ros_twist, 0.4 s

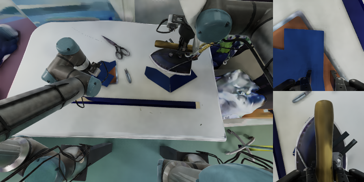R 550 -203 229, 0 -1 -100, 98 -18 0, 34. L 468 269 31, 0 0 -100, -91 41 0, 41. Camera 158 -28 746, 32 3 -95, 6 -100 -2

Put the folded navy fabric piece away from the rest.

right_twist: {linear: {x: 0.000, y: 0.000, z: 0.000}, angular: {x: 0.00, y: 0.00, z: 0.00}}
right_gripper: {position: 0.000}
left_twist: {linear: {x: -0.002, y: -0.001, z: 0.002}, angular: {x: 0.00, y: -0.01, z: 0.00}}
left_gripper: {position: 0.000}
